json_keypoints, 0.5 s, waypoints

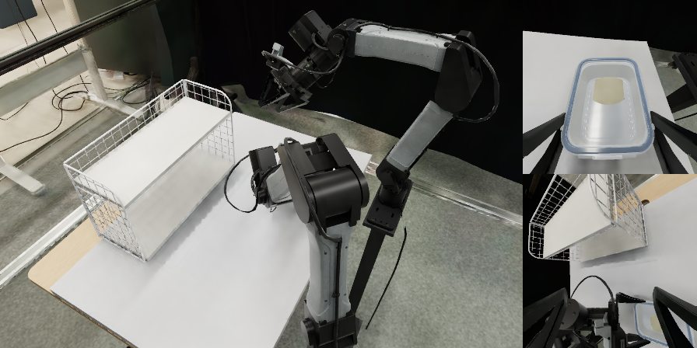R 336 -177 249, 55 49 -68, -7 -78 -62, 98. L 233 -133 68, -5 -85 -53, -99 -2 11, 91. Camera -19 528 774, 34 -63 -70, -88 -48 0
{"right": {"points": [269.5, -235.5, 330.6, 340.0, -130.9, 286.2, 331.4, -223.0, 212.6]}, "left": {"points": [238.7, -31.4, 131.5, 177.9, -133.8, 74.2, 288.3, -132.1, 61.7]}}

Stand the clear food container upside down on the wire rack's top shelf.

{"right": {"points": [268.0, -201.3, 291.6, 341.8, -99.7, 337.7, 346.6, -119.2, 221.2]}, "left": {"points": [190.3, 84.4, 194.3, 183.8, -45.4, 187.3, 256.0, -6.7, 128.6]}}
